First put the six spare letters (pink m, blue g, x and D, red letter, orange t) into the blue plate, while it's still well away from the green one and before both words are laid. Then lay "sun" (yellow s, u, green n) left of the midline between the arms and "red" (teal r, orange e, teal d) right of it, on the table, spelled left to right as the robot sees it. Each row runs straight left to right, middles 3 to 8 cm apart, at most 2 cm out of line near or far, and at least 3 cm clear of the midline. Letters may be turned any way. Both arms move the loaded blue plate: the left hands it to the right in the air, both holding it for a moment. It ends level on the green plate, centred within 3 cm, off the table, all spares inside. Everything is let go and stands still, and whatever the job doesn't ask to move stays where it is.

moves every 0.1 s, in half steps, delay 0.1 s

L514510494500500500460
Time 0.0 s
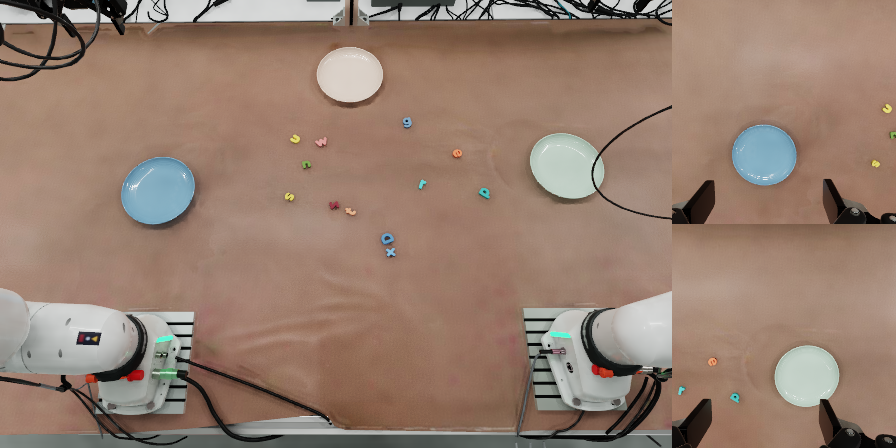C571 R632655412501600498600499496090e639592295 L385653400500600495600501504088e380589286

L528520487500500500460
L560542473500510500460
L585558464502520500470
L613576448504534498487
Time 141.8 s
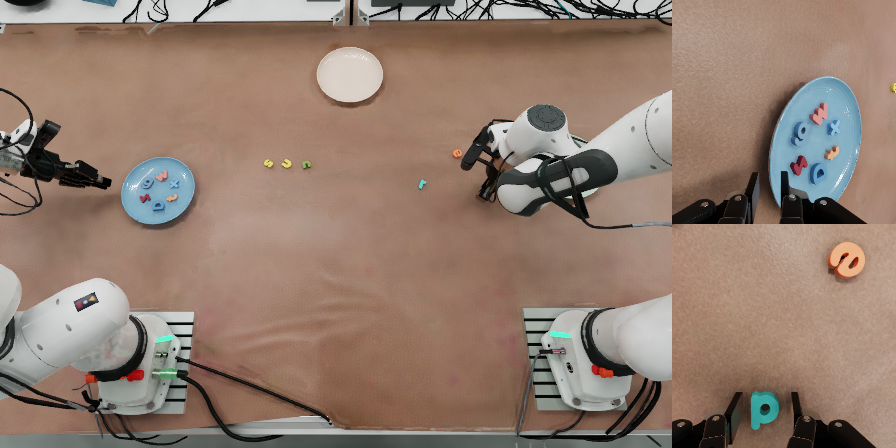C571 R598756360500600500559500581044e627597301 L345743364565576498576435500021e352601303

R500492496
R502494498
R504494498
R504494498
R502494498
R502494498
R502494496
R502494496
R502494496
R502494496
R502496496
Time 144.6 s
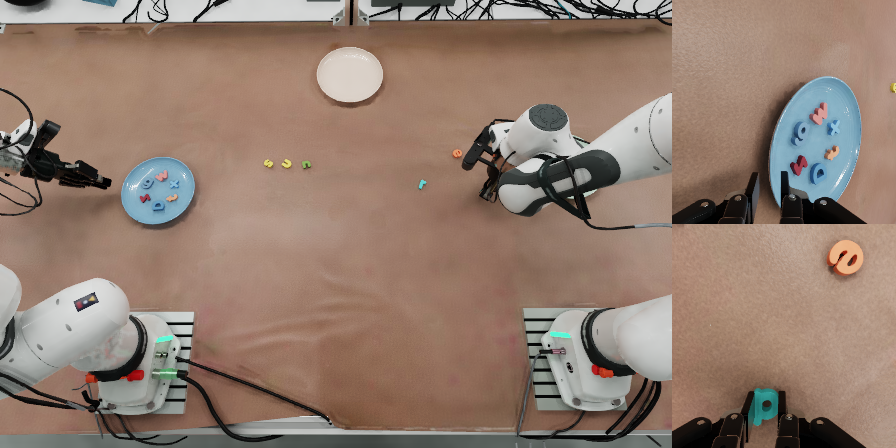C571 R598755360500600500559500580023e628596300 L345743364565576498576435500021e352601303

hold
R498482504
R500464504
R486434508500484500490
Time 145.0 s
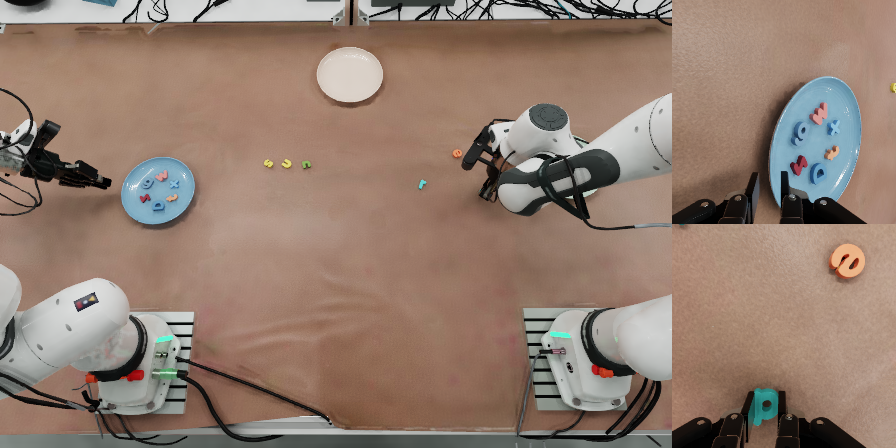C571 R598754360499600500559500581023e628595298 L345743364565576498576435500021e352601303

R476410512500468498490
R442422525500450498490
R415444536500438498490
R413502536500440498490
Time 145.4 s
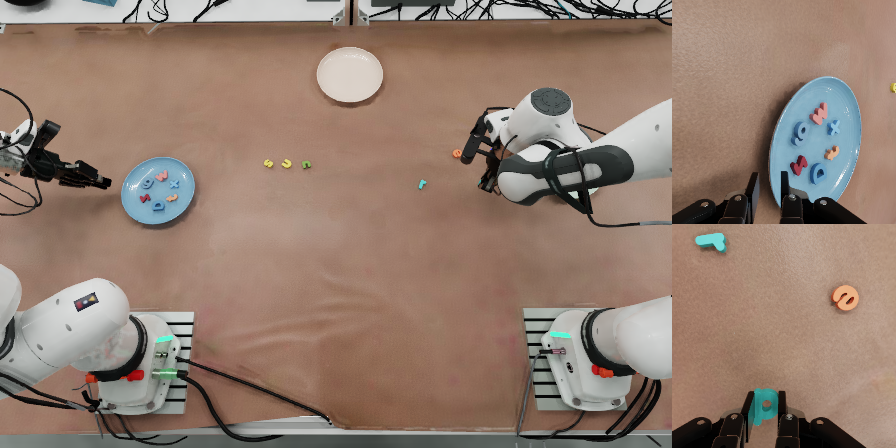C571 R593744363500600500544500590023e630593293 L345743364565576498576435500021e352601303

R421554535498444498490
R450584525498462498490
R470598519496478498490
R482592520498490498490
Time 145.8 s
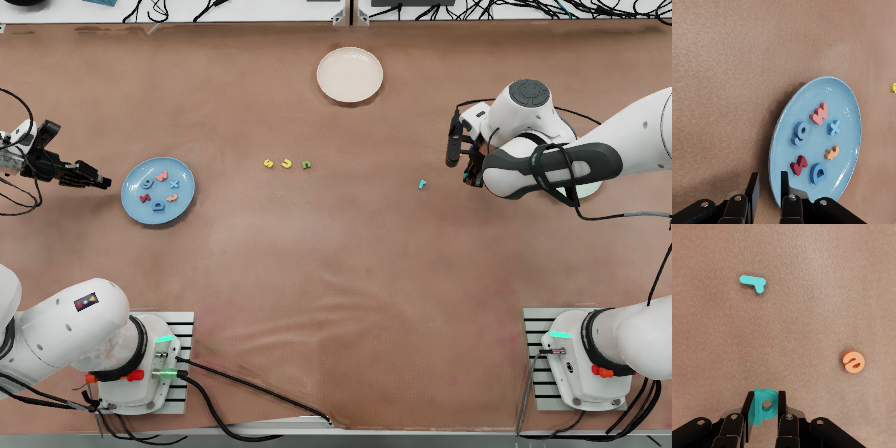C571 R583744365499600501520500598023e627594295 L345743364565576498576435500021e352601303

R488578518500494498490
R494554518
R496538516
R498528516
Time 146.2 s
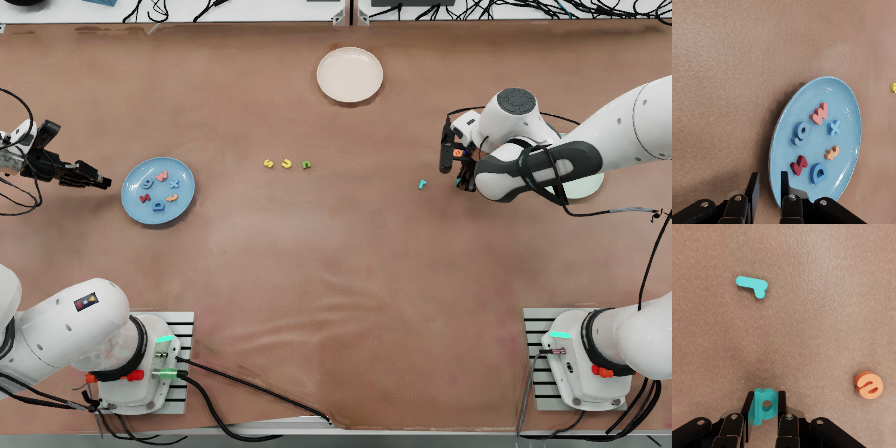C571 R581752366499600499517501598023e625598303 L345743364565576498576435500021e352601303

R498524514
R498524514502498498514
R498524512502498498511
R498524510502500498511
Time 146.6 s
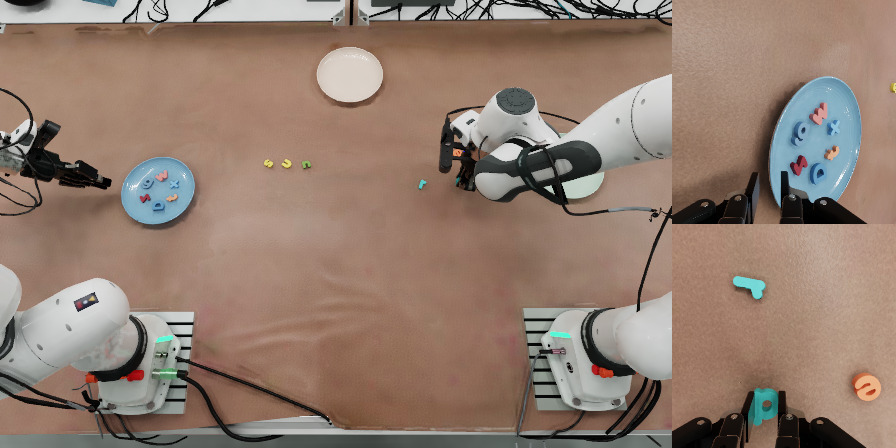C571 R581752367499600499517501599026e625599303 L345743364565576498576435500021e352601303

R496520506
R496514504
R496506502
hold
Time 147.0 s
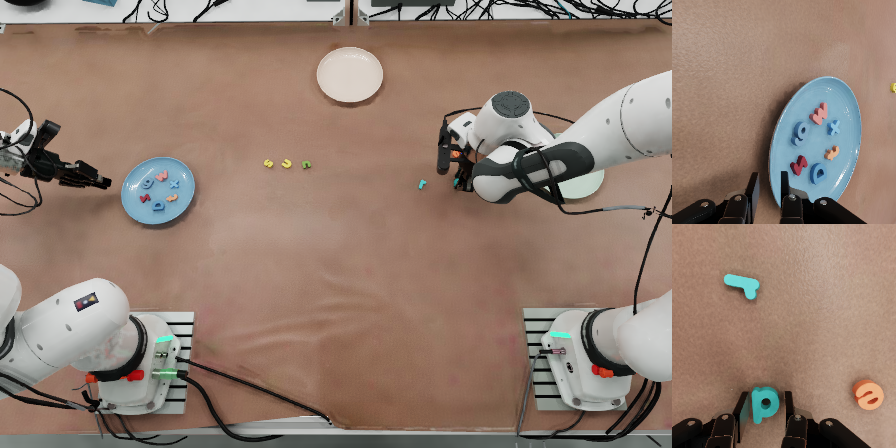C571 R581756368500600500516500599033e623600306 L345743364565576498576435500021e352601303

R502494500
R502492498
R504494496
R504494496
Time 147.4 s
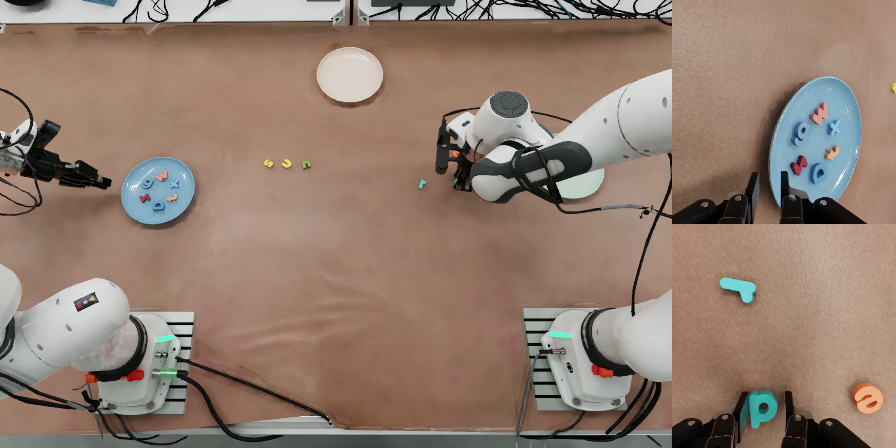C571 R581756368500600500517500599033e623600306 L345743364565576498576435500021e352601303

R504478496
R504462496
R504436510500488500500
R506412520498476498500
R507410550498458498511
R509418576496444500511
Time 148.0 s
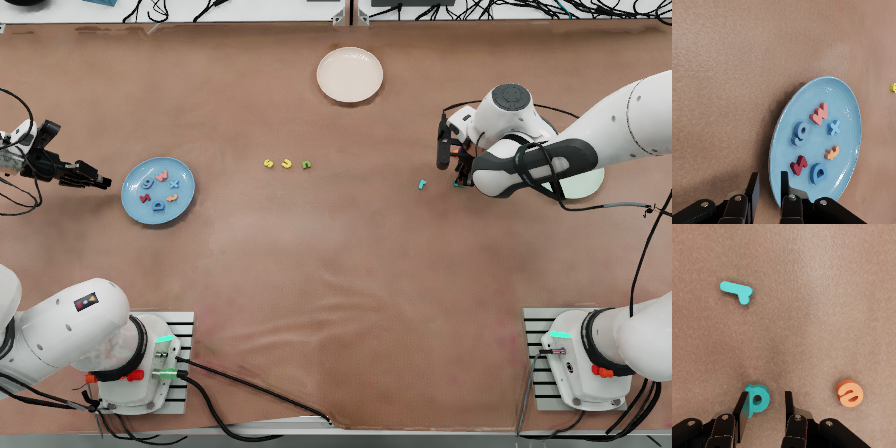C571 R581750371501600501511499599034e625599304 L345743364565576498576435500021e352601303

R508446586496442502510
R506474588494444502500
R501496570492454502500
R491512554492462504500
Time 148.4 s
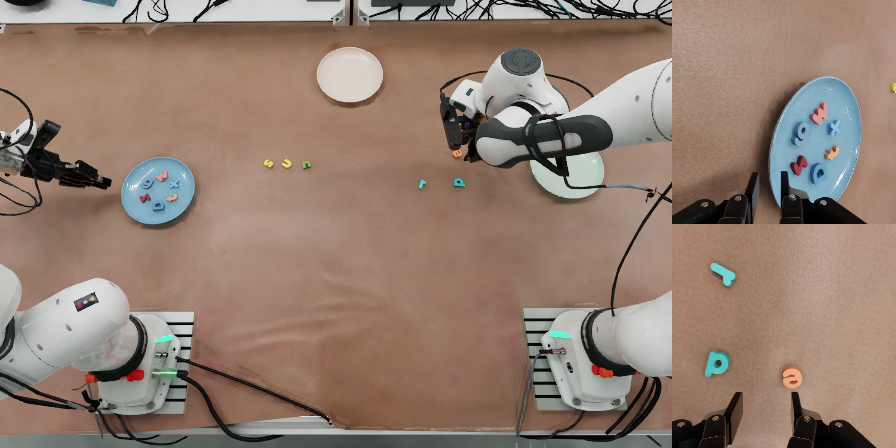C571 R583739384502600503484497599045e627598303 L345743364565576498576435500021e352601303

R485518532492476504500
R486518514492484504500
R488514502492490502500
R492508498494492502500
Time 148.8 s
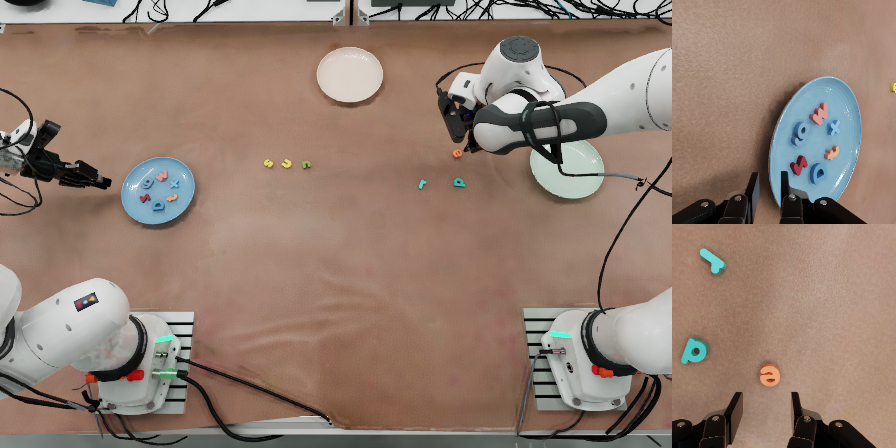C571 R583741390501600502474498597045e628600307 L345743364565576498576435500021e352601303

R494504498494494502500
R494504498494494502500
R496504498494496502500
R496504500
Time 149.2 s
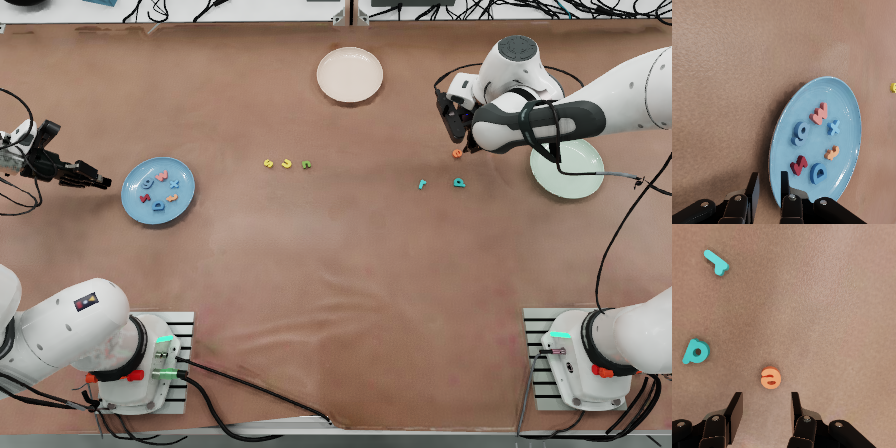C571 R583741390501600501472499596045e628601308 L345743364565576498576435500021e352601303

R496506500
R496504500
R496502498
R496500496
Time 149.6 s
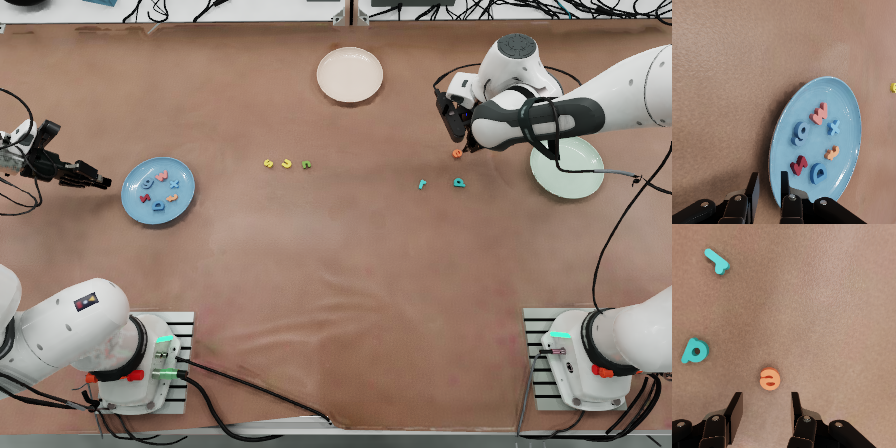C571 R582742390500600500471501596045e628602309 L345743364565576498576435500021e352601303

R498496496
R498496498
hold
hold
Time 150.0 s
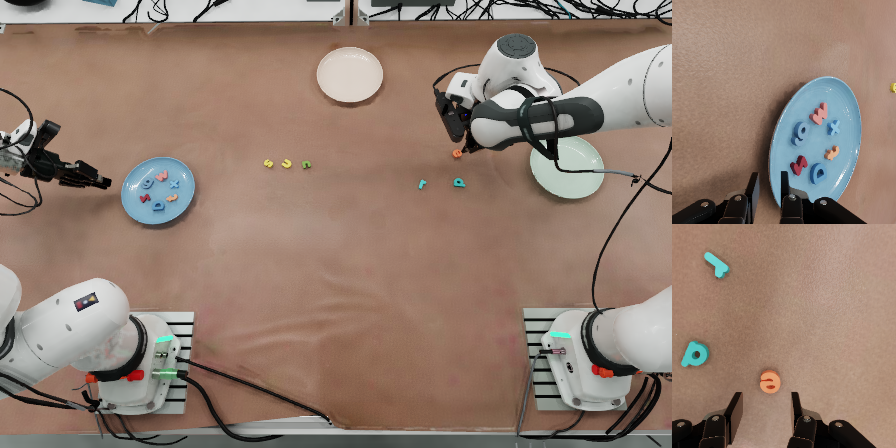C571 R582742390500600499471501596045e628602310 L345743364565576498576435500021e352602304

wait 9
R502514498 L508512500
R502532500502498500500 L518522500
R504550500 L528534499
R504566500 L538548499
R504574504 L538552499
R506572506 L536552501
R506562508 L528544501
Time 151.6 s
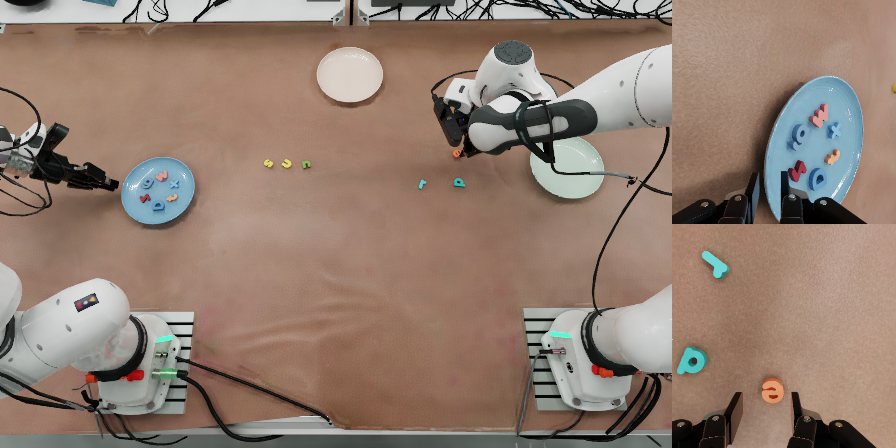C571 R581747389499600498471502596045e627604312 L349746364565576498576435501021e353602305

R506552510 L520536500
R504540512504496498500 L516530500
R504534514506498498500 L514526498
R502528514506498498500 L512524498
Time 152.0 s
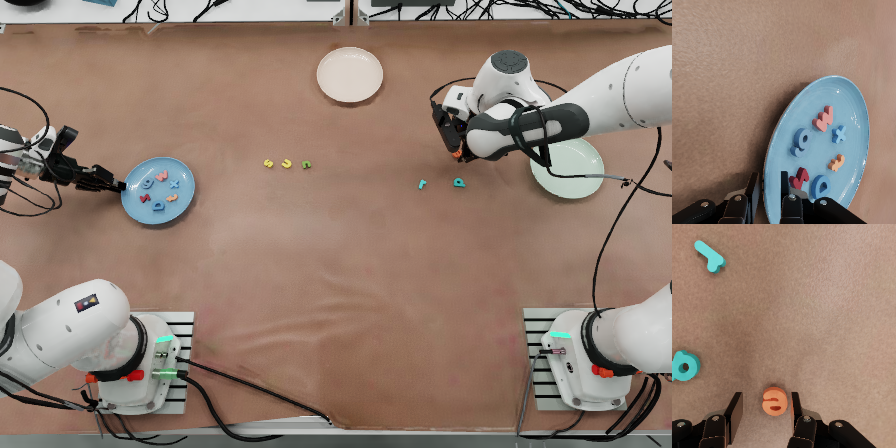C571 R582753388499600497471502596045e627606315 L352750364565576498576435502021e352604307

R502524516506498498500 L510520498
R502522514 L508518500
R502522514 L506518500
R502522516 L506518500
R504522516 L506518500
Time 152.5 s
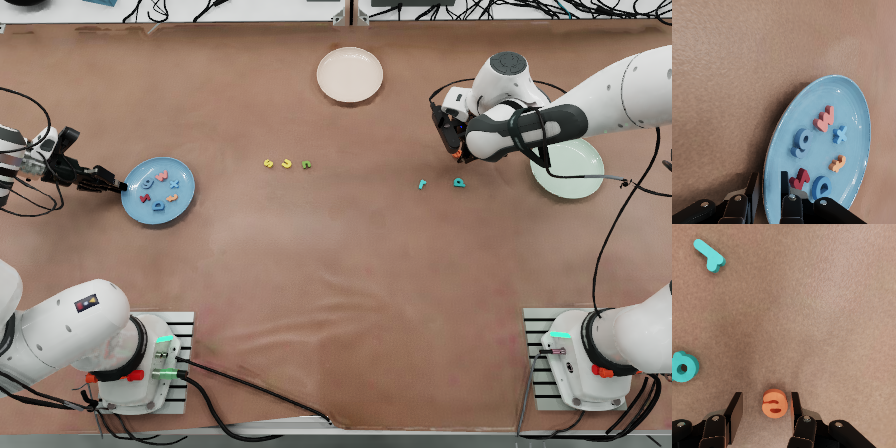C571 R582753388499600498470502595045e626607315 L352750364565576498576435501021e352604307

R502520512 L508516498
R500514508 L506510498
R498508506 L504504500
R498500504
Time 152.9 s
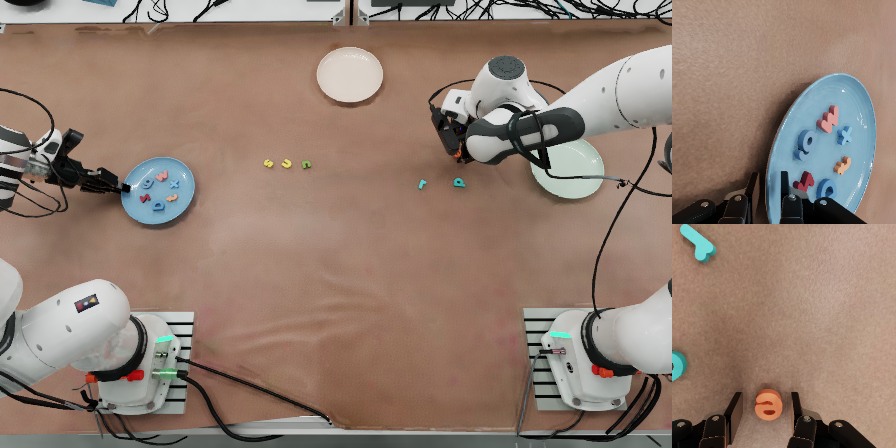C571 R582756390500600500469500595045e626608317 L353753364565576498576435500021e352605308

R498496502
R500494500
R502494498
R504496496
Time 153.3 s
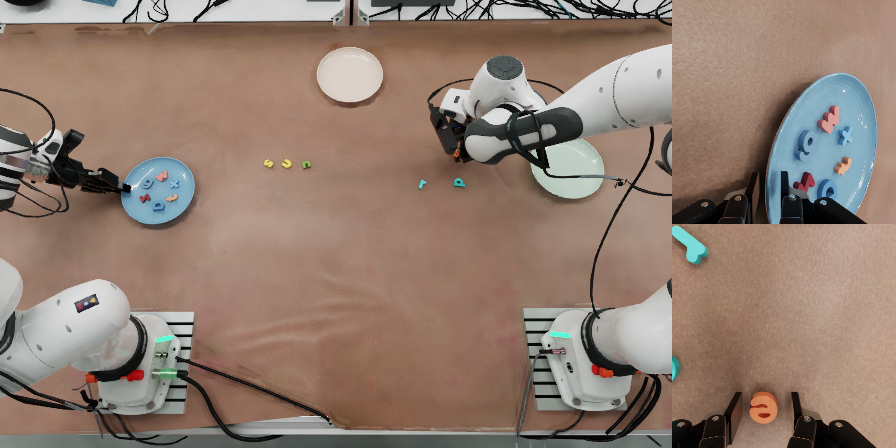C571 R582756390500600500470500595044e626609317 L353752364564576499576436500021e352605308

R504496496
R504496496
R504496496
R504496496
R502496496
R502496496
R502496496
R502496496
R502496496
R502496496
R502496496
R502496496
R502496496
R502498496
R502498496
R502500496
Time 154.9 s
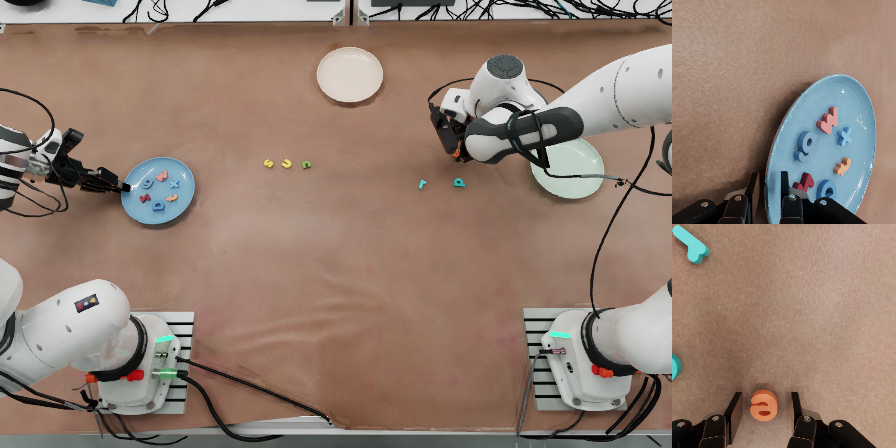C571 R582756390500600500470500595044e626608317 L353752364564576499576436500021e352604308

hold
hold
hold
hold
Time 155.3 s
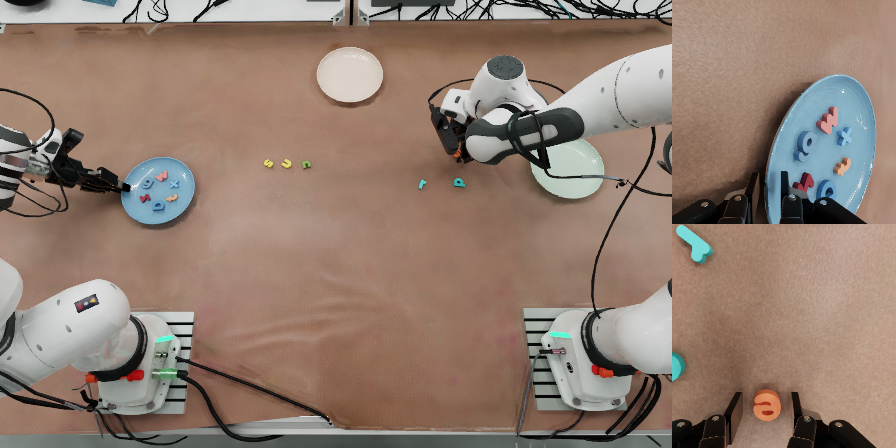C571 R582756390500600500470500595044e626608317 L353752364564576499576436500021e352604308

hold
R498500502500500500460 L500500498500500500478
R498500502500500500460 L500500498500500500478
R498500502500500500460 L500500498500500500480
R498500502500500500475 L500500498500500500494
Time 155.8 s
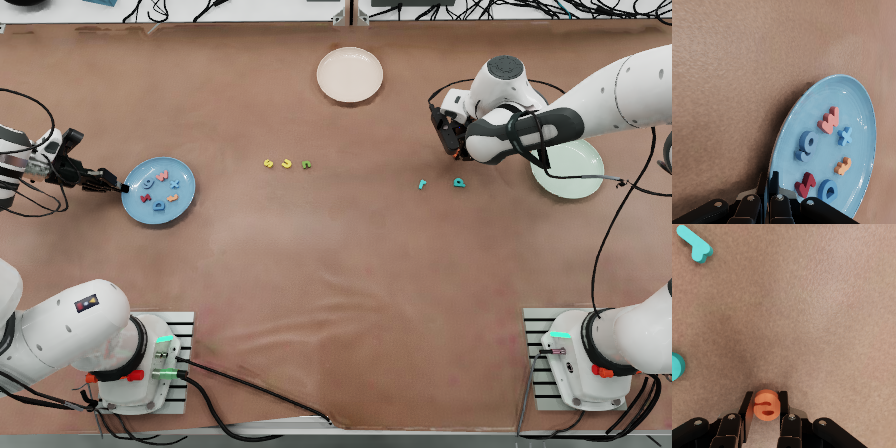C571 R582756390500600500470500595023e626608317 L353752364564576499576436500005e352604308

R498500502500500500478 L500500498500500500494
R498500502500500500478 L500500498500500500494
R498500502500500500478
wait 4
R498480500 L500484498
R498460500 L500470498
R486432480 L500448498
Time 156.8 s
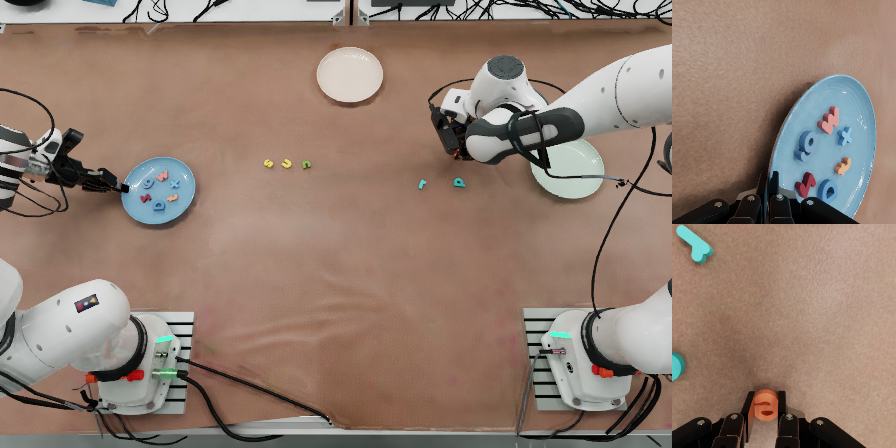C571 R582755390500600500470500595023e626607316 L353752364564576499576436500005e353604307

R475410458 L500430498
R450424411 L498428498
R430446369 L498434494
R433498359 L498456490
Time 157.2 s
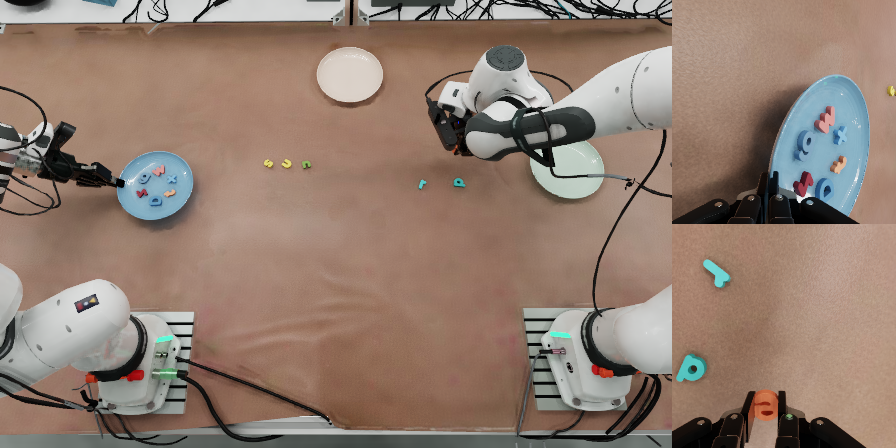C571 R577744386501600501469499595023e626603310 L353744365565576501576435499005e355601304

R440540369 L498476488496502504495
R462562413 L496492486494504504495
R481570454 L496498488494504504495
R494564488 L494500490494504504495
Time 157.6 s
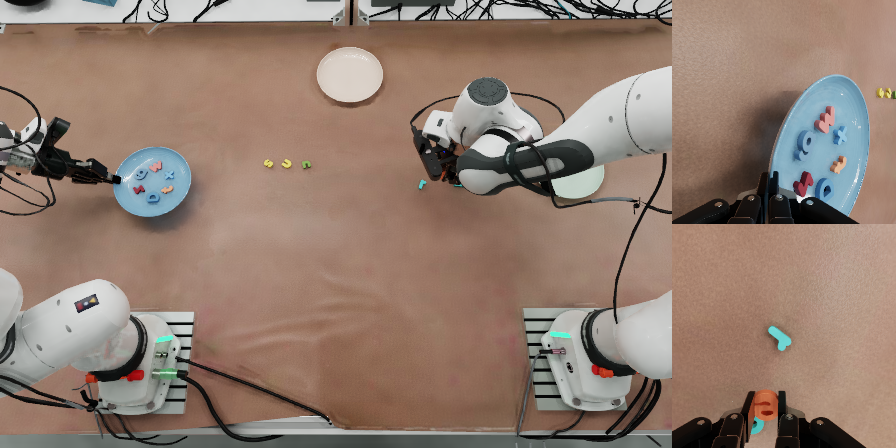C571 R568747366502600499469501595023e623599304 L354740365565576502576435499005e356598300

R498560506 L494498492494504504495
R496548510 L494498494494502502495
R492536510 L496496498
R490526508 L498496502
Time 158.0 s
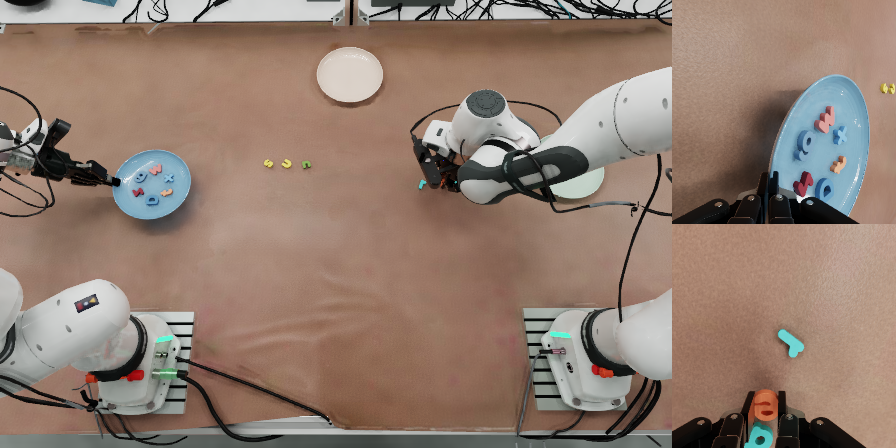C571 R570752366502600499470501595023e622601306 L353740364565576499576435500005e356598300

R488518510 L498496504
R488516510 L498498506
R488516510 L498500506
R490518510 L498500504
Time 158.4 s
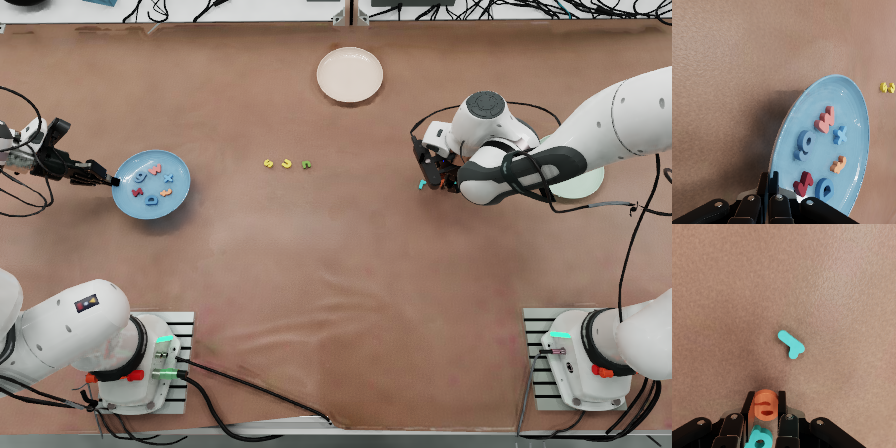C571 R569753366501600500470501595023e622602307 L353739364564576499576436500005e357598300

R492516508
R494512506
R496506504 L500504500
L500504500
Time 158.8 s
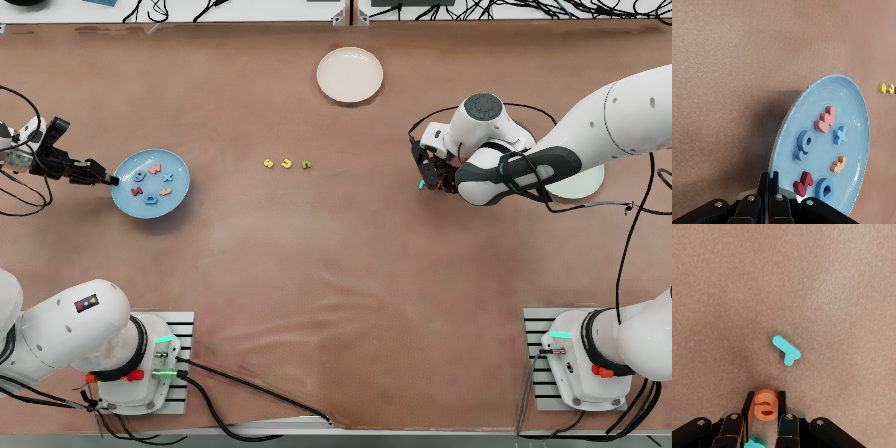C571 R568755367500600500470500595023e621603308 L353739364565576499576435500005e357598300

R500496500 L500504500
R502494500 L500504500
R502494498 L500504500
R504494498 L500504500
R504494498 L500504500
R504494498 L500504500
R504494498 L500504502
R504494498
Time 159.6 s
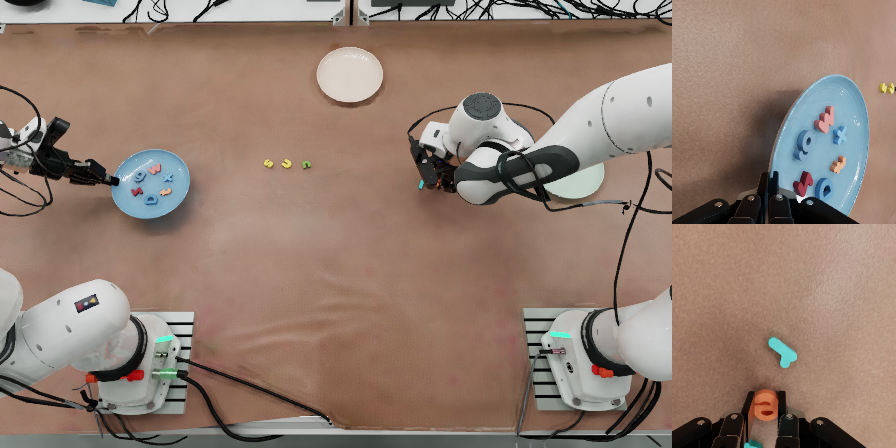C571 R568755367500600500470500595023e621603309 L353739364565576499576435500005e356598300

R504494498
R504494498
R504494498
R504494498
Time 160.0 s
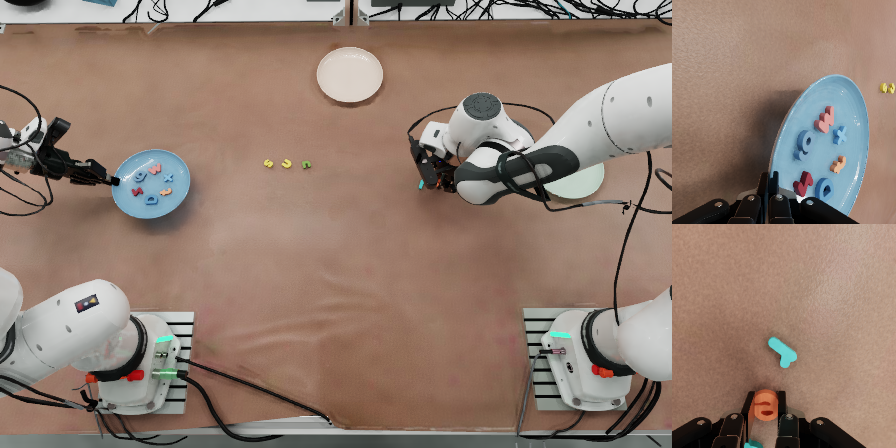C571 R568755367500600500470500595023e621603309 L353740364565576499576435500005e356598301

R504496496
R504496496
R504498494
R504500494
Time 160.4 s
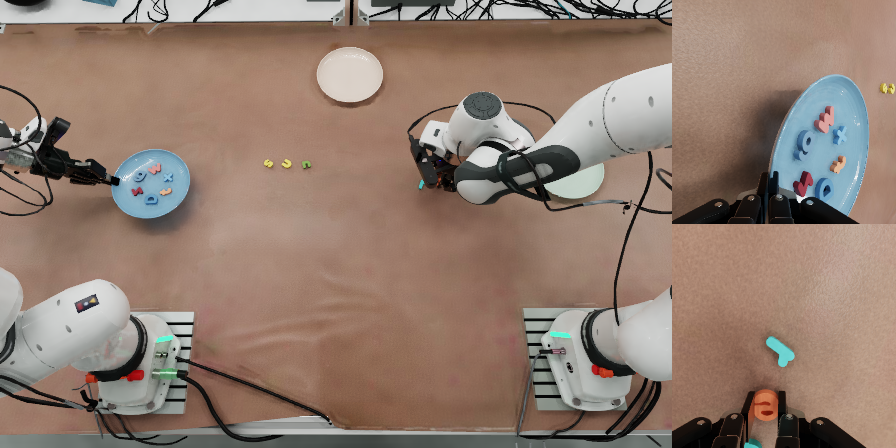C571 R568755367500600500470500595023e621603309 L353740364565576499576435500005e356598301

R504500494
R504500494
R502500496
hold
hold
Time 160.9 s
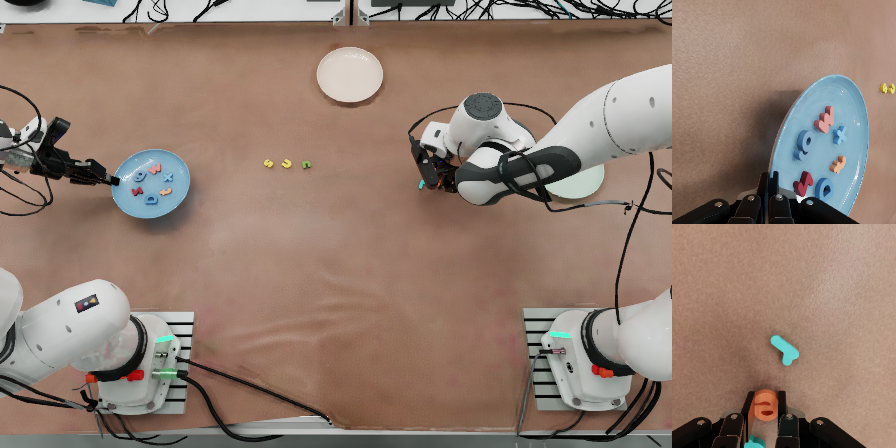C571 R568755367500600500470500595023e621603308 L353740364565576499576435500005e356598301

hold
hold
R498500500500500500514 L516496500
R498500500500500500510 L532490501
R498482500500500500510 L562482501
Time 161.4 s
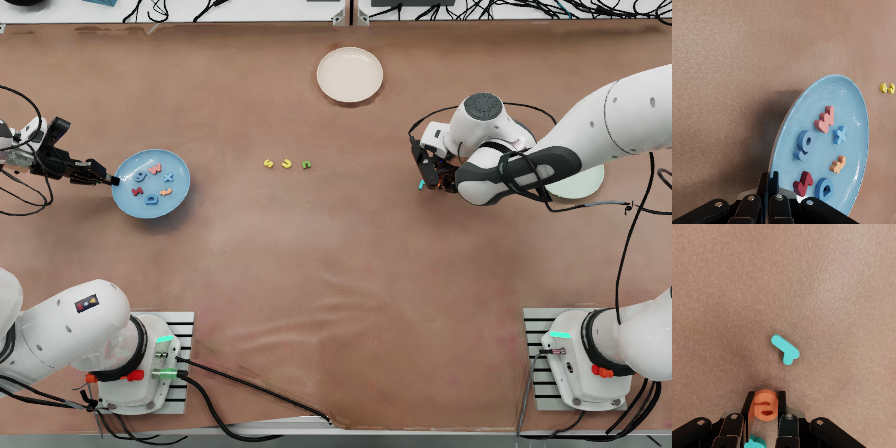C571 R568755367500600500470500595026e621603308 L353740364565576498576435500005e357598301

R498464500 L588474502
R498442500500502502500 L622466502502498498495
R498426500498504502500 L644460503504494498495
R498424496490524510500 L664458501506492498495
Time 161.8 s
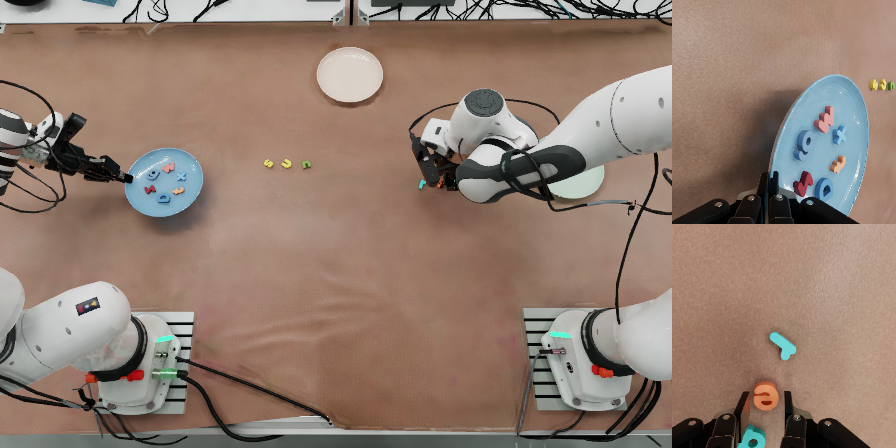C571 R568749368501600500471500596032e623600305 L367738366566575495575434499005e361597300

R498428492482544516500 L674462499504492500495
R498434494476556522513 L678468495504492500495
R498440496474562522513 L678474495504492500495
R494442500474566524512 L674480495504492500495
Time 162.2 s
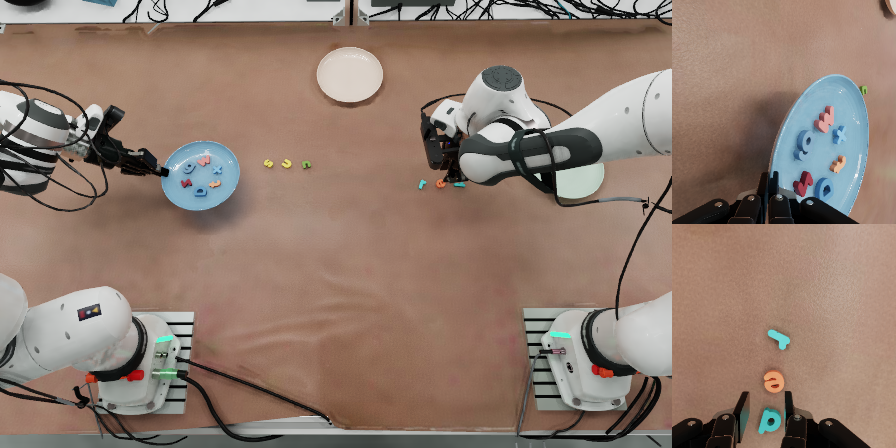C571 R569740366494600493493507599039e626596300 L391734367567574496574433498005e369594297

R488442502474568524500 L672486495504492500495
R478442506474570524500 L668490495502492500495
R470440507472572523500 L666492497502492500495
R460442511472572523500 L666492497502492500495
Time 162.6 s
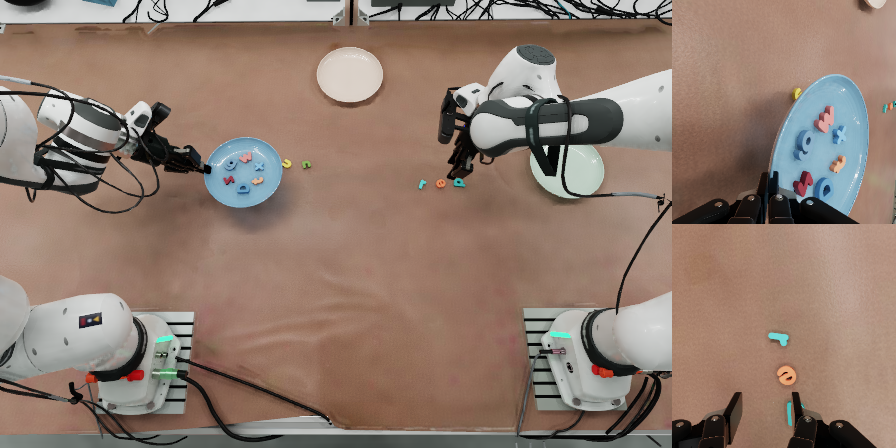C571 R569732366480597484525521594045e629594296 L418733368569573496573431498005e377592295

R450444515472572523500 L664494501502492500495
R440454517474572526500 L666496503502492500495
R434462521474574526500 L668500511502492498495
R430476521474574526500 L670502517500492498495
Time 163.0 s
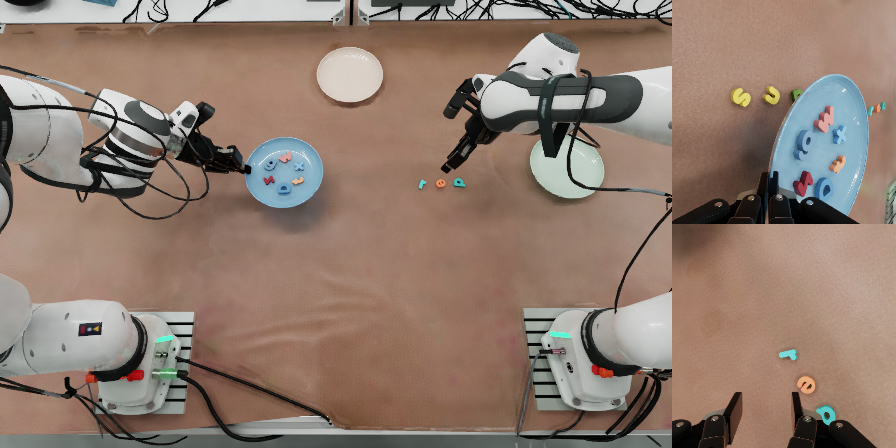C571 R564725366464591482554537575045e631592293 L444731367569573497573431497005e384593296

R430486525474574524500 L670506521500492498495
R430496527474574524500 L660508523500490498495
R432508527474574522500 L652510525500490498495
R434520525474574522500 L628508522498490498495
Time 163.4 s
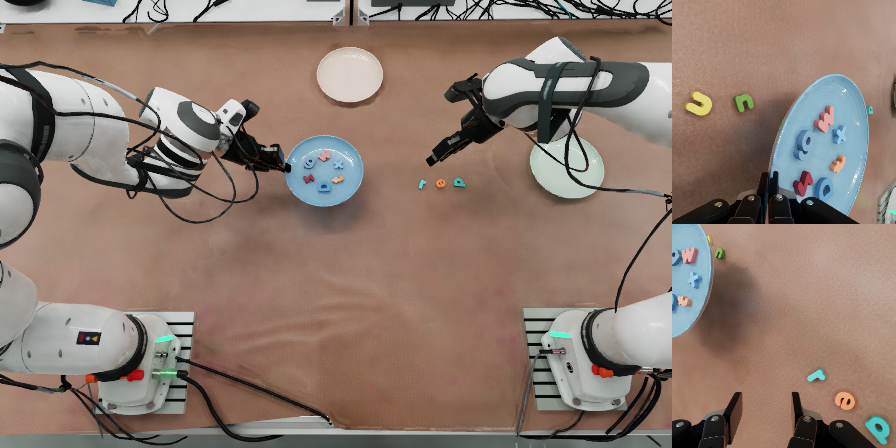C571 R554721367446583487573555541045e630592293 L472731368569573497573431497005e391596301

R436530525474574522500 L610508522498490498495
R436540525476566518500 L580506521500490498495
R436548523478556516500 L560504519500492498495
R436550523484538510500 L534502515500492498495
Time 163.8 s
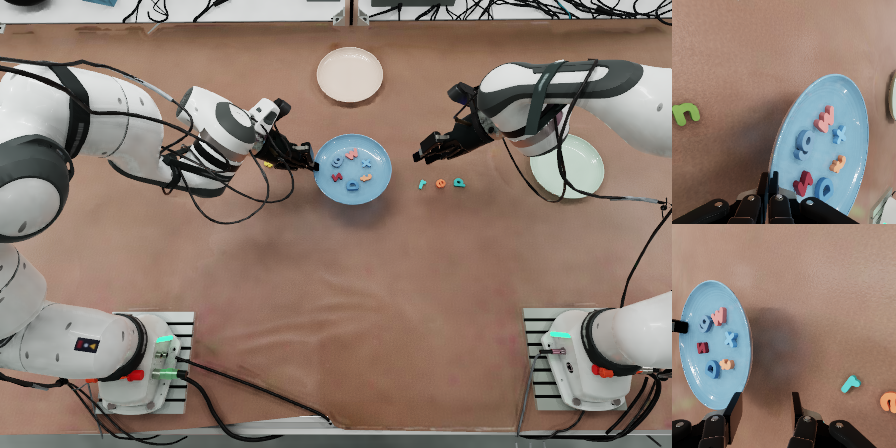C571 R547722368436577496576564513045e629593294 L486732369569573497572431497005e396600305

R436552523490524506500 L518500512500492498495
R438548525496514504500 L508498510500492500495
R437544529498510504500 L504498510500492500495
R439542529498508504500 L504496508500492500495
